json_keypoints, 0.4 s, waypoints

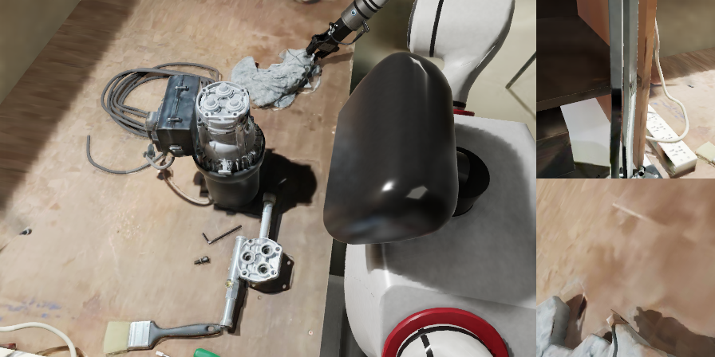R 191 -617 31, 59 7 -80, -66 -52 -54, 20. L 236 417 264, 75 -33 -57, -40 -92 0, 63. Camera 142 238 736, 10 -53 -84, -98 -19 0
{"right": {"points": [119.9, -625.5, 127.5, 204.0, -606.1, 41.8, 177.4, -627.0, 20.3]}, "left": {"points": [146.4, 456.4, 333.2, 219.9, 378.9, 264.6, 253.0, 454.8, 264.2]}}

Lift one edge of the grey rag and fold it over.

{"right": {"points": [105.5, -662.6, 183.6, 161.3, -667.0, 76.6, 140.5, -684.5, 70.1]}}
